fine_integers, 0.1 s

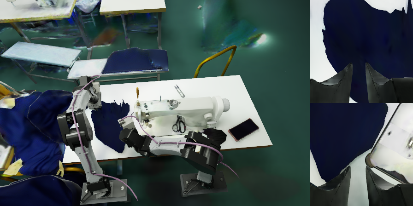R 247 125 82, 67 44 -60, 51 -86 -7, 24. L 457 316 67, 34 0 -94, 3 -100 2, 21. Camera -97 -8 949, 54 -3 -84, -8 -100 -2
24726,12461,8241,-24889,-6415,-12195,2374,45678,31585,6721,30835,493,5462,2082

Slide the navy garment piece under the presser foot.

24993,15468,7114,-24677,-7428,-11908,2302,46033,32195,5066,31091,-77,4749,1994
